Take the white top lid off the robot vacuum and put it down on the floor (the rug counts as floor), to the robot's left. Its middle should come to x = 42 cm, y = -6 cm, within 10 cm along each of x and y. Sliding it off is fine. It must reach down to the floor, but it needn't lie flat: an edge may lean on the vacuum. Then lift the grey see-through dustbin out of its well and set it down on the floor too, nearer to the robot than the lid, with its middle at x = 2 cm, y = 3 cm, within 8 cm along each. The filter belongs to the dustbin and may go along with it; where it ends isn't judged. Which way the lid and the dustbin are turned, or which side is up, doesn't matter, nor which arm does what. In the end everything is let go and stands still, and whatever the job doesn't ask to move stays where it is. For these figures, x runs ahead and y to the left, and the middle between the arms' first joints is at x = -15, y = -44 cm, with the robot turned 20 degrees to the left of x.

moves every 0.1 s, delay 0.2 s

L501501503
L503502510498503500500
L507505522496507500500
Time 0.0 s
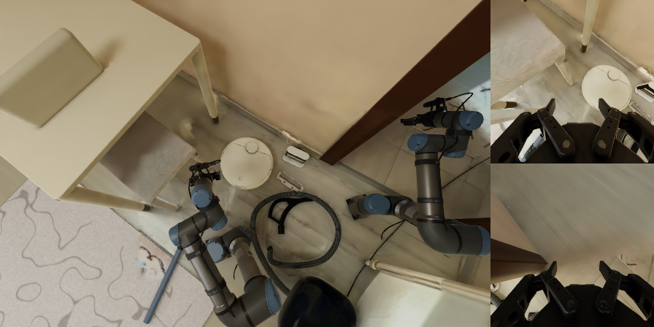C574 R712774390488587548596498528088 L446775313487587548597500525087

L513509535494511499500
L520515546492514499500
L529522555490516500500
L538531563489518501500
L550541567489520501500
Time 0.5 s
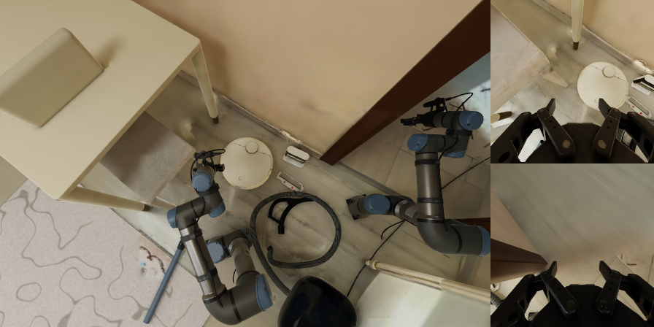C574 R712774390488587548596498528088 L452780326495591542599501511087

L561551568488522501500
L573561565487523502500
L583571559487523503500
L590579550488523504500
L594583539489522505500
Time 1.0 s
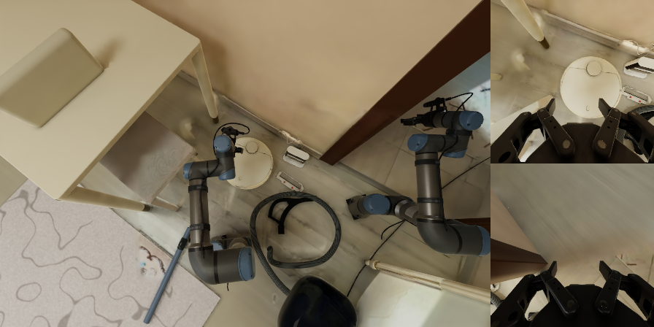C574 R712774390488587548596498528088 L474799353503597525598502481087

L593585527489521505500
L588582516490519505500
L578576507492517504500
L566565501494514504500
L549550497495510503500
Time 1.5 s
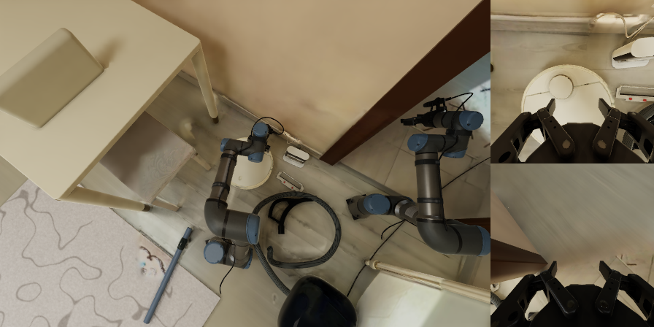C574 R712774390488587548596498528088 L519839370501600505585501447087

L530531498497506502500
L513514499499503500500
L504503500
hold
hold
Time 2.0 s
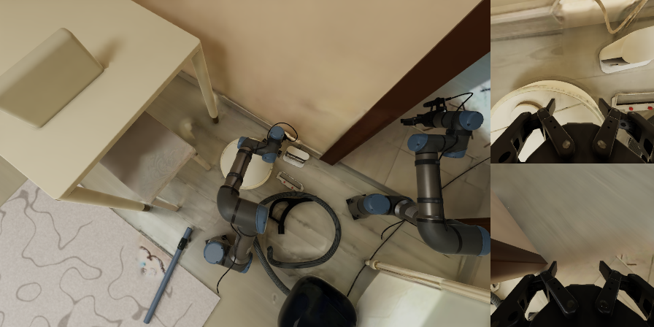C574 R712774390488587548596498528088 L536856369498600499577501437087

hold
L500500500
L499501500
L499502499
L499501499
L499501498
L499502498
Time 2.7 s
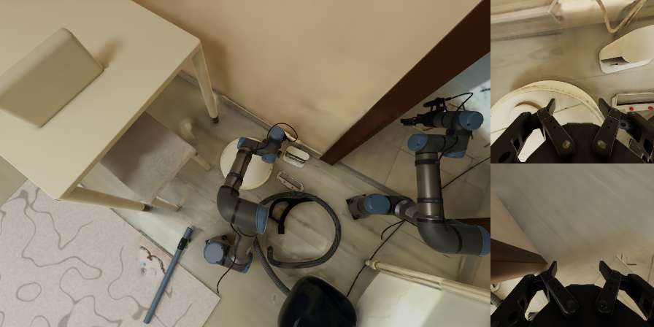C574 R712774390488587548596498528088 L536857369499600499577501436087

L499502498
L500502499500501500500
L500502500
L500502500
L500503500
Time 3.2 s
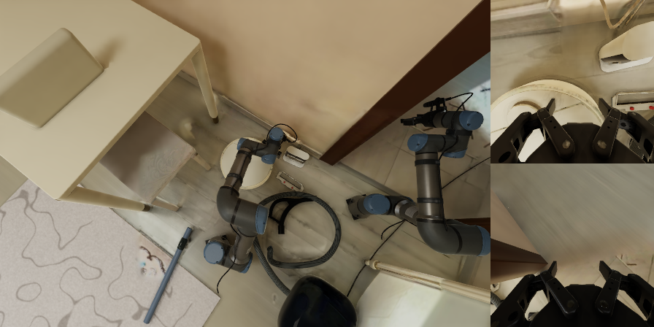C574 R712774390488587548596498528088 L535858368499600499577501436087

L500504500
L500505500
L500505500
L500504500
L500503500
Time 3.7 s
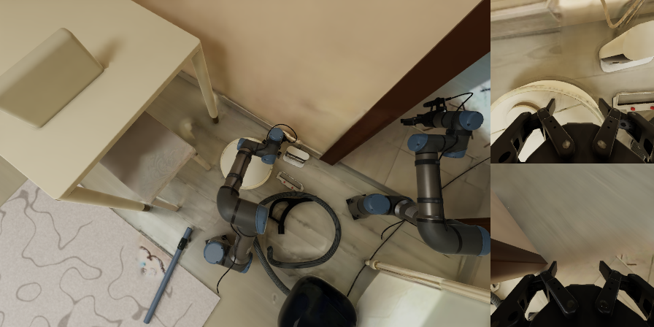C574 R712774390488587548596498528088 L535858368499600499577501436087

L500503500
L500504500
L500504500
L500504500
L500504500
L500504500
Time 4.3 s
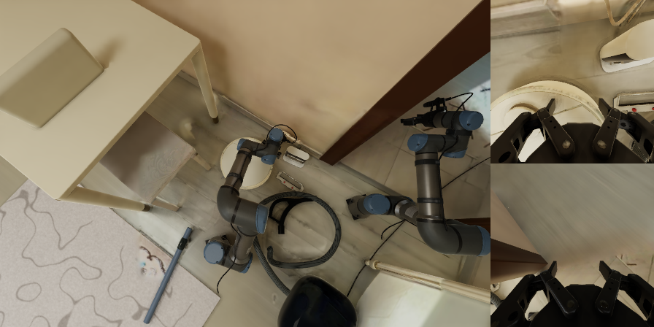C574 R712774390488587548596498528088 L535860368499600499577501436087

L500503500
L500503499
L500503499
L500503500
L500503500
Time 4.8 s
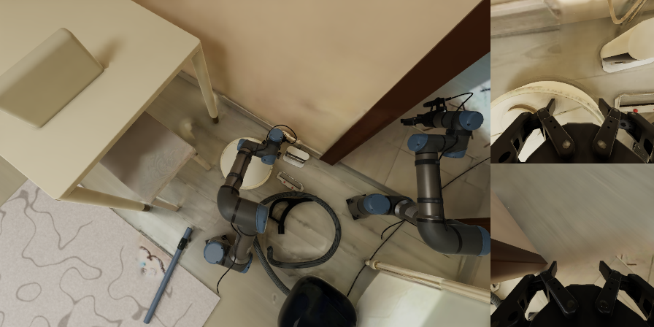C574 R712774390488587548596498528088 L535861368499600499577501436087

L500503500
L500503500
L500503500
L500503500
L500503500
